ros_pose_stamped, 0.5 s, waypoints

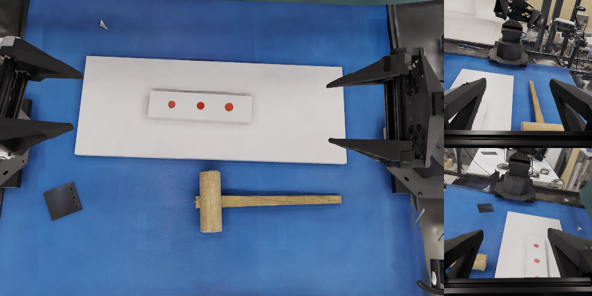R -6 -173 278, -3 99 -11, 98 5 17, 66. L -1 183 286, -2 -100 2, -99 2 15, 66. Camera -138 -2 666, 20 -3 -98, 1 -100 4
right_pose: {position: {x: -0.0062, y: -0.1728, z: 0.2777}, orientation: {x: -0.472, y: -0.576, z: -0.504, w: 0.438}}
right_gripper: {position: 0.0658}
left_pose: {position: {x: -0.0008, y: 0.1831, z: 0.2865}, orientation: {x: 0.526, y: -0.462, z: 0.461, w: 0.545}}
left_gripper: {position: 0.0658}

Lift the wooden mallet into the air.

right_pose: {position: {x: -0.0508, y: -0.1072, z: 0.2107}, orientation: {x: -0.562, y: -0.657, z: -0.336, w: 0.373}}
left_pose: {position: {x: 0.0416, y: 0.1688, z: 0.2391}, orientation: {x: 0.640, y: -0.297, z: 0.287, w: 0.648}}
